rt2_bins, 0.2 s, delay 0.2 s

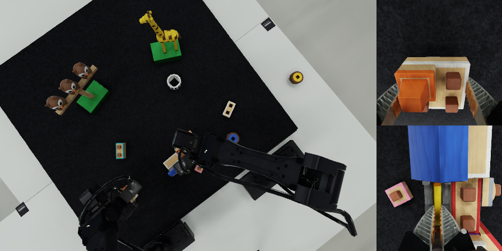R 228 -25 72, -6 30 -95, 100 8 -4, 7. L 235 286 43, 1 0 -100, -96 -27 -1, 63. Camera 294 -49 833, 5 -3 -100, -57 -82 0

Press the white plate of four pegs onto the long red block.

0 128 128 128 127 127 128 192 128 128 128 128 128 128 136
